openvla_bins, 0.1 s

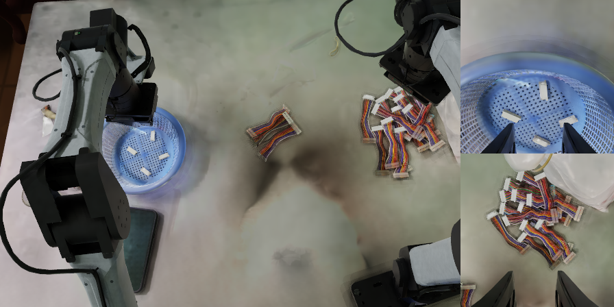R 293 -106 727, 28 18 94, 69 65 -33, 31. L -174 -65 892, 11 36 92, 99 4 -13, 35. Camera 864, -11 -35 -93

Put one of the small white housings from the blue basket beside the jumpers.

128 128 128 128 128 128 82 128 128 128 128 128 128 94
